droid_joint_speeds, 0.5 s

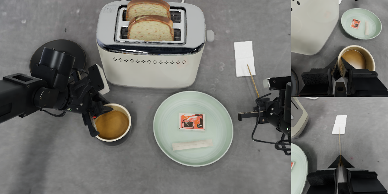R joints 2 81 24 10 -2 -3, 323 -278 27, 66 7 -75, 11 -99 0, 1. L joints -21 92 47 -17 28 43, 297 109 54, 21 -58 -79, -93 -36 1, 10. Camera -4 1 703, 45 2 -89, 2 -100 -1

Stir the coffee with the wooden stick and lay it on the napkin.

[-0.04, 0.14, -0.02, 0.15, -0.03, -0.03, 1.00, 0.00, 0.00, 0.00, 0.00, 0.00, 0.00, 1.00]
